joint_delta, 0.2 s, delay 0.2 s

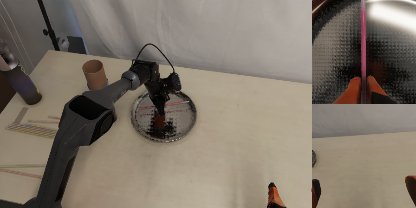R joints 0 0 -1 3 23 2, 174 -284 185, 97 5 -25, 4 -100 -5, 100. L joints -20 138 -113 -14 58 57, 483 85 38, 16 -23 -96, -94 -34 -7, 3. Camera -24 16 725, 59 11 -80, 19 -98 0

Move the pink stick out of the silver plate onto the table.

L490216859439335465497
